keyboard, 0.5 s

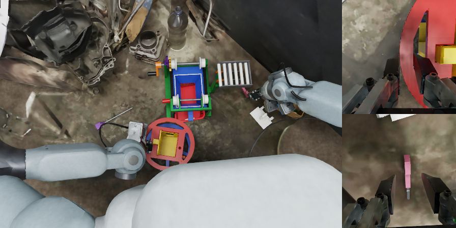R 347 1123 340, -11 97 23, -90 0 -45, 35. L -105 1042 125, 4 97 26, 99 0 -14, 17. Camera 1194, 0 98 22, 100 0 0

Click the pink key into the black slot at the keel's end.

L> f3 x17
